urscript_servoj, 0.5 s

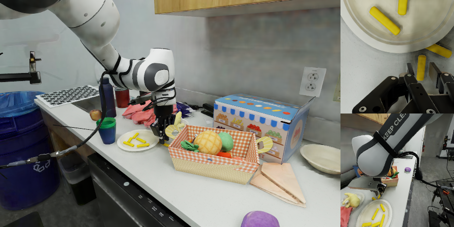R joints 18 36 -3 -99 2 134 92, 642 179 33, -2 0 -100, 98 21 -2, 30. Camera 189 -360 432, 62 68 -38, 73 -68 -3
servoj([0.3222, 0.6222, -0.0582, -1.7205, 0.0293, 2.3422, 1.6130])
rq_move(168)

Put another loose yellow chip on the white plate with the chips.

servoj([0.3307, 0.6616, -0.0728, -1.7135, 0.0287, 2.3848, 1.6460])
